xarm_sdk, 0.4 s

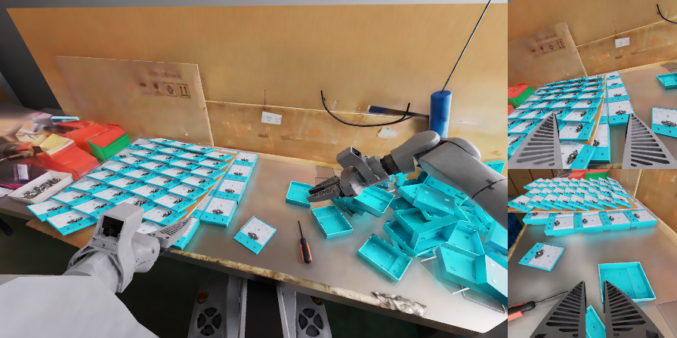R 292 -178 85, 26 67 -70, 93 -36 0, 31. L 109 246 195, 93 -4 -38, -15 -95 -27, 119. Base. Camera -234 26 578, 81 0 -59, 0 -100 0
right.set_servo_cartesian([291.9, -177.8, 85.3, 179.6, -45.6, 69.3])
right.set_gripper_position(216)
left.set_servo_cartesian([108.6, 245.8, 195.5, -144.6, -62.6, -40.9])
left.set_gripper_position(843)
base.move(0.0, 0.0, 0.0)

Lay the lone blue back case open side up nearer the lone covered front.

right.set_servo_cartesian([303.2, -181.7, 85.3, 180.4, -45.0, 70.2])
right.set_gripper_position(225)
base.move(0.0, 0.1, 0.0)
